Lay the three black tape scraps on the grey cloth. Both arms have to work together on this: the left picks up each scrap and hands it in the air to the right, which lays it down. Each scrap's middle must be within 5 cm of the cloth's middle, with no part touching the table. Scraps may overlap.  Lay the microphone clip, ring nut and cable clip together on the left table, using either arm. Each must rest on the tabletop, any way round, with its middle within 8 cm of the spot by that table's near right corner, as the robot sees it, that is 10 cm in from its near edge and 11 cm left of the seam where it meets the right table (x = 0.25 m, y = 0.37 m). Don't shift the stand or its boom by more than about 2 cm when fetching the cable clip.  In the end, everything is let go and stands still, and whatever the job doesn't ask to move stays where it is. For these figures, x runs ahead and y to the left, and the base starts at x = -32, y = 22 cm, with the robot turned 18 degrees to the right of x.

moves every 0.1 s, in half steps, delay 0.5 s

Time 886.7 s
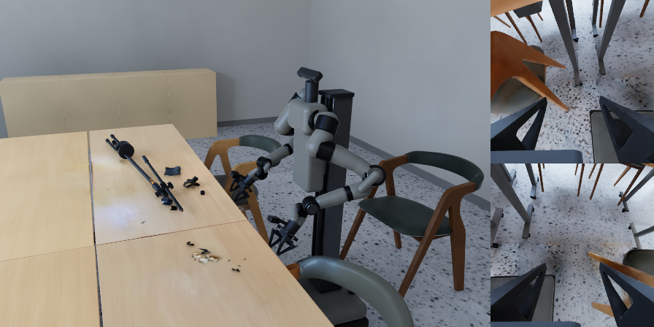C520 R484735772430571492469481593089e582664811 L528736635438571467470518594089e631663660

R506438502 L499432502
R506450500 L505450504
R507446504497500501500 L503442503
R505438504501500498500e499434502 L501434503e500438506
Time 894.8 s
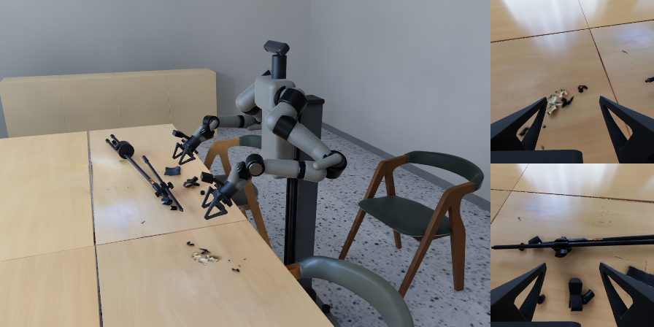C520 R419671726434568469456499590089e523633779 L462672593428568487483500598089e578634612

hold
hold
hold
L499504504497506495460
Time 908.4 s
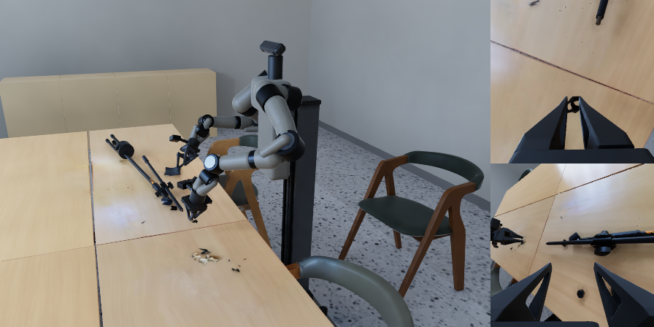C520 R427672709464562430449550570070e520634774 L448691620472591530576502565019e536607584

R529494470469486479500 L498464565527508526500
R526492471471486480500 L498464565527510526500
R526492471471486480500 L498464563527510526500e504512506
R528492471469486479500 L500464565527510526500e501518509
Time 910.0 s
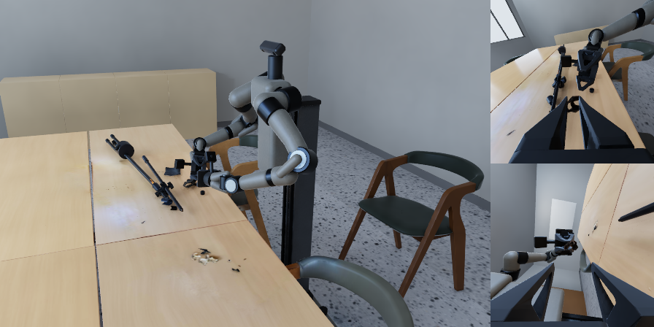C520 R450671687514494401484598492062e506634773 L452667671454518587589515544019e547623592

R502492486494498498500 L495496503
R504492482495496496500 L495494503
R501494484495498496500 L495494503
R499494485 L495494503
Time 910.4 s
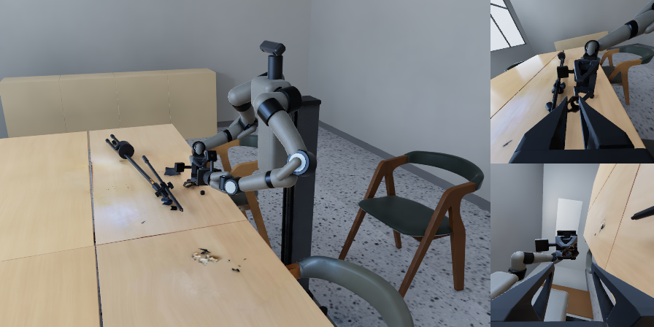C520 R451670682516487402488598485062e505636770 L452665674455513588589517543019e547626594

R501496492 L495494503
R499496496 L494494500
R499496497 L494494500
L496494501
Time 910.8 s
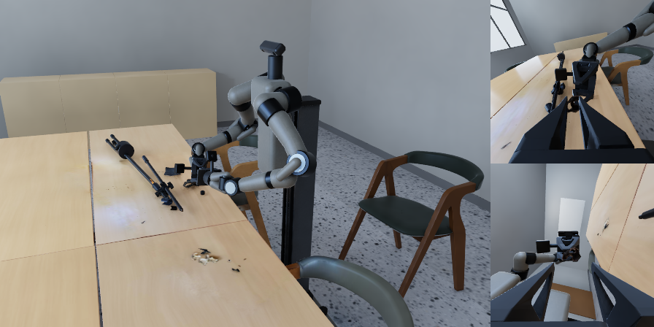C520 R452669680516484403490598482062e504637769 L452665675455512588589517543019e547626594

L497496501
L496496501
L496496501
L496496501
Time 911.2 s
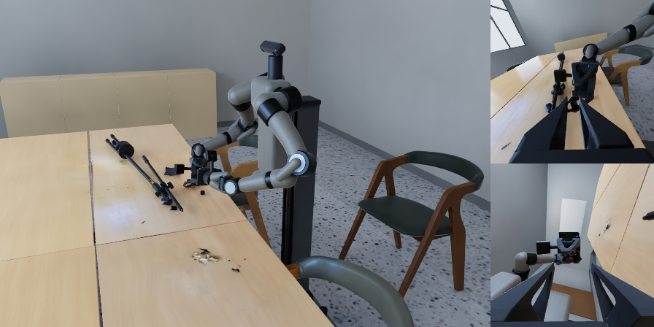C520 R452669678516483403491598481062e504638768 L452665675455512589589517543019e547627594

L496496499
L496496499
L498496499
L497496501
L498496499
L498496499
L498496499
L498496499
L496496499
L498496499
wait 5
R502498494
R504496487
R506494481
R508492482
R507492485
R506492487
R507492485
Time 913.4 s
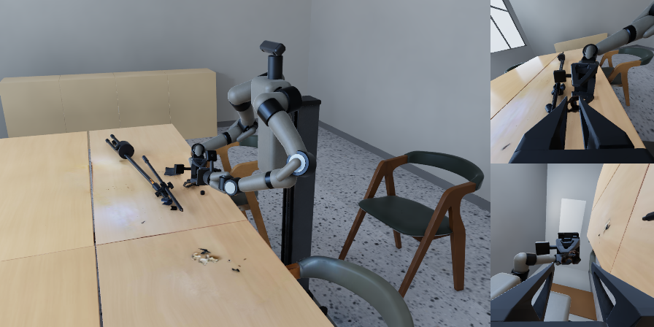C520 R451669677516483403491598482062e504638767 L452665675455512589589517543019e547627594

R507494485
R506494489
R504496495501500498495
R503496499501500498495
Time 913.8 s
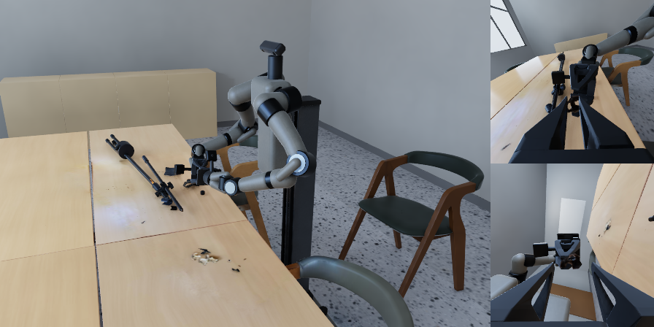C520 R452668674516484403490598482062e504639766 L452665675455512589589517543019e547627594

R503496499498500499492
R503496499498500499492
R502498501498500499492
R502498501498500499492
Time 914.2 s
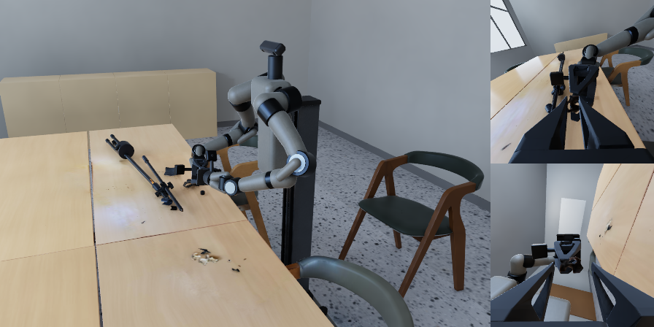C520 R453668672516484403490598482061e505640765 L452665675455512589589517543019e547627594

R500496500498500499492
R500498500500500500492
R503498499500500500492
R502500501500500500495
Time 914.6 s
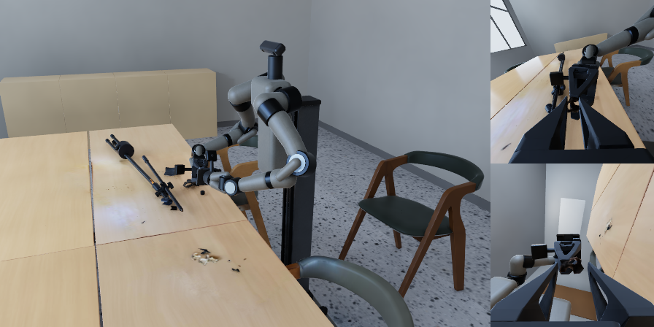C520 R453667672516484403491598482050e505640765 L452665675455512589589517543019e547627594

R502500501500500500492
R502500501500500500495
R500500500500500500495
R500500500500500500506
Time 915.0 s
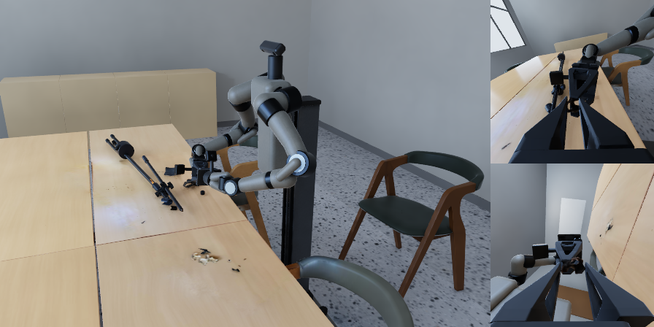C520 R453667672516483403491598482040e505640765 L452665675455512588589517543019e547627594

hold
hold
hold
R502500501500500500508 L498498499500498500516
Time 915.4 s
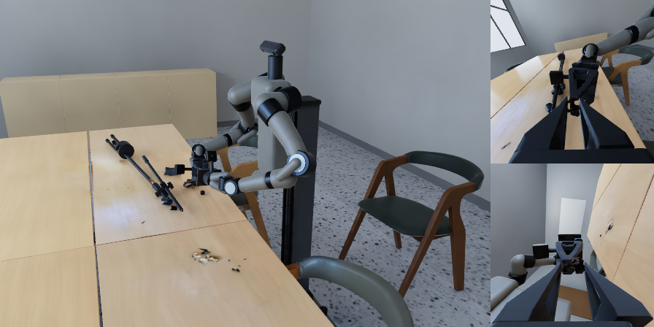C520 R453667672516483403491598482038e505640765 L452665675455512588589517543019e547627594

L498500499500498500516
L501498503500502500510
hold
hold
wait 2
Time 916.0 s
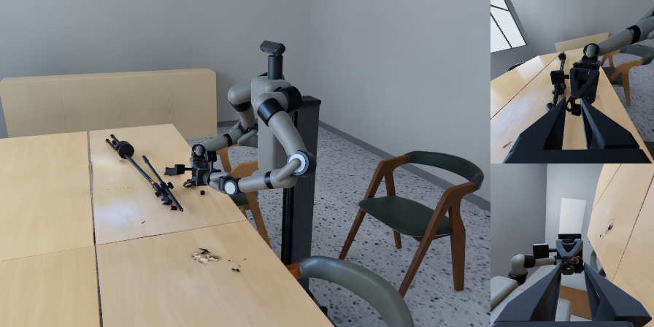C520 R453667672516483403491598481037e505640765 L452665674454512588588517544024e547627594

R498502514 L508498488
R495504528 L514498475498500499500
R488508549507502504500 L522504453493498496500
R481512563513504506500 L524504439490496491500
R480512567518504510500 L523514430487492487500
R479508565521504513500 L522518427484490486500
R477508564522504516500 L520518427482490484500
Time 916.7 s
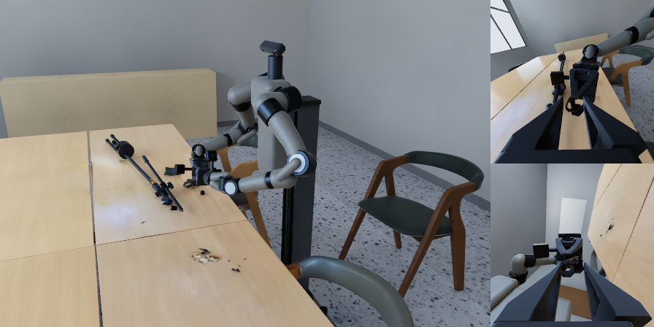C520 R453667673517483403491598481037e505640766 L453665674455512588588517543033e547625594

R475508563523504514500 L518518426480490483500
R477512562523504514500 L519520424480490483500
R477512564523504514500 L521518425480490483500
R477512564523504514500 L520518427480490483500
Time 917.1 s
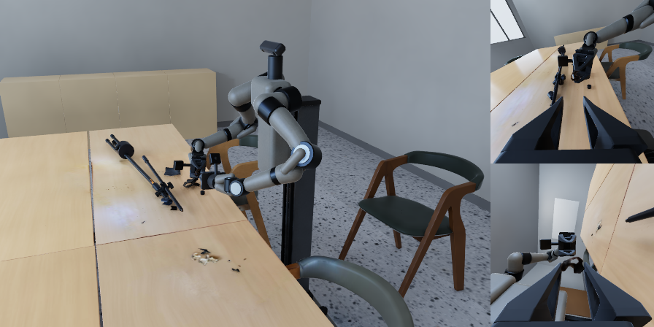C520 R449670685515494401485598492037e505635771 L458667663453520586588514545033e550616588

R477512564523504514500 L519518428482490484500
R475512563523504514500 L520518427482490484500
R477512564523504514500 L522520427482490484500
R477512564523504514500 L524520426481490481500
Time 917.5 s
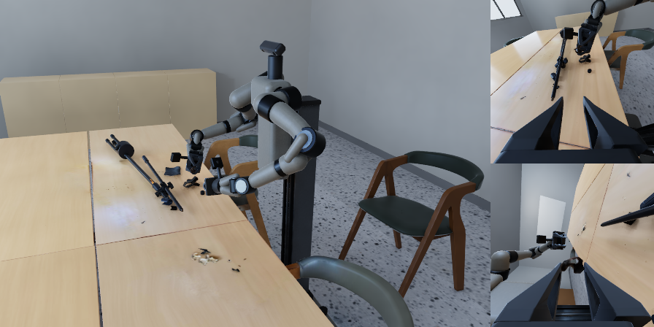C520 R443671699511511401474596508037e506629777 L462671649452536580587509548033e551602582

R476512566523504514500 L524520426481490481500
R477512564523504514500 L523520425480490483500
R474510565523504514500e510498501 L524520426482490484500
R475512563523504514500e511500499 L526522422483488482500
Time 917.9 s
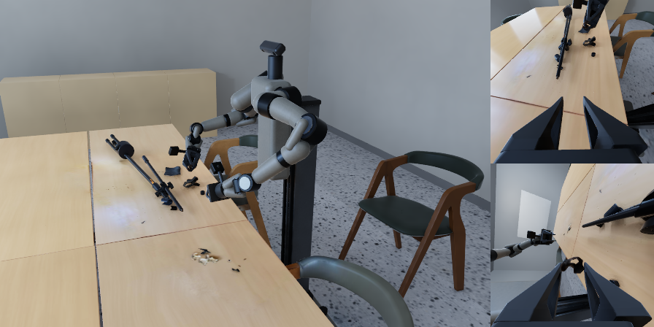C520 R437674712505529404464590525037e507625781 L466674635452550572585506552033e551591580

R472508565521506513500 L526522422481490481500
R475510563521506513500 L527520425481490481500
R474510565522506516500 L529520425483490482500
R474510565522504516500 L527520425483492482500
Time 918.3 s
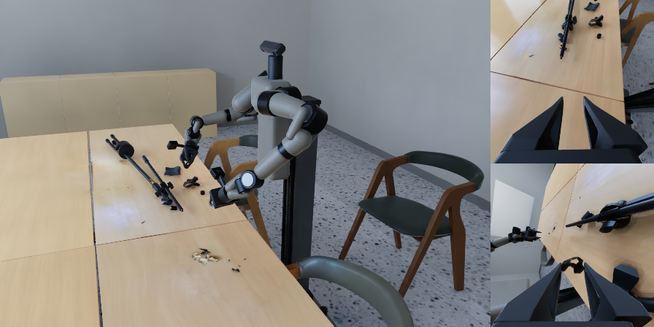C520 R432676725499545411456580541037e509622783 L470678622455563563583503556033e551582579

R471512568523504514500 L527520425483492482500
R471512568523506514500e504508495 L524516426483490482500
R469508568524506516500e507512492 L523514423481490481500
R471504562520506515500 L523514423482492484500
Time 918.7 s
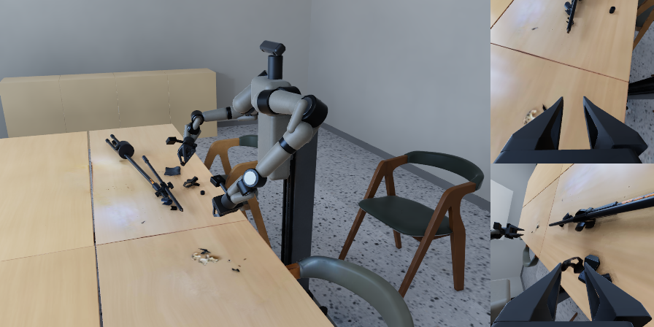C520 R426678739490558419450567555037e510622783 L474682608459575551578501562033e550577580

R469504563522504516500 L523516423482492484500
R469506568524506516500 L525516424481490481500
R469506568524506516500e502510494 L524516428483492482500
R471510568522504516500e499512491 L521518431482492484500
